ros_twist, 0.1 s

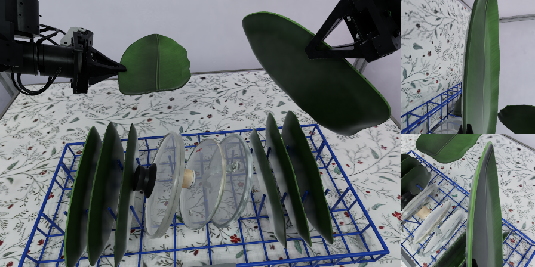R 318 -165 328, 46 50 -73, 67 -74 -9, 2. L 500 142 207, 30 -87 -39, 2 -40 92, 2. Camera 37 -11 486, 69 -1 -73, -6 -100 -3

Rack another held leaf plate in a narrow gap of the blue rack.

right_twist: {linear: {x: -0.043, y: -0.046, z: 0.010}, angular: {x: 0.08, y: 0.46, z: -0.50}}
right_gripper: {position: 0.000}
left_twist: {linear: {x: 0.000, y: 0.000, z: 0.000}, angular: {x: 0.00, y: 0.00, z: 0.00}}
left_gripper: {position: 0.000}
